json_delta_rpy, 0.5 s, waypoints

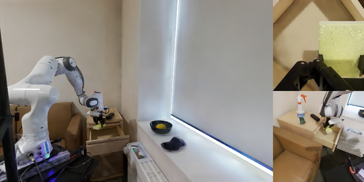R 600 87 0, 6 1 -100, -2 100 1, 58. Camera -382 -806 542, 89 44 -14, 45 -89 2

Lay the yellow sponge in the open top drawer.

{"arm": {"position": {"x": 24.1, "y": 5.9, "z": -128.5}, "rotation": {"roll": -0.3, "pitch": -0.6, "yaw": -1.3}, "grip": 0.20}}
